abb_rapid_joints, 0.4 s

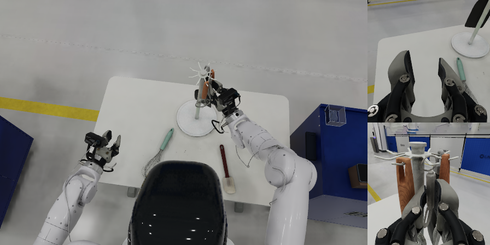R joints -159 78 112 -63 38 -10 -66, 668 -81 364, 76 61 24, 61 -79 4, 12. L joints 99 -43 -91 -115 47 -3 -5, 463 296 260, 93 -34 -17, -34 -94 0, 35. Camera 78 -8 1292, 41 3 -91, 7 -100 0
T_ROB_R: MoveAbsJ [-159.2,78.1,111.7,-62.8,38.2,-9.9,-65.5], vmax, fine, tool0;
T_ROB_R: g_MoveTo 11.6;
T_ROB_L: MoveAbsJ [99.4,-42.9,-91.3,-114.8,47.3,-2.7,-4.5], vmax, fine, tool0;
T_ROB_L: g_MoveTo 35.3;

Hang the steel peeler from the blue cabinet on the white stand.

T_ROB_R: MoveAbsJ [-164.0,78.6,110.6,-50.7,34.1,-21.3,-64.7], vmax, fine, tool0;
T_ROB_R: g_MoveTo 26.9;
T_ROB_L: g_MoveTo 36.5;
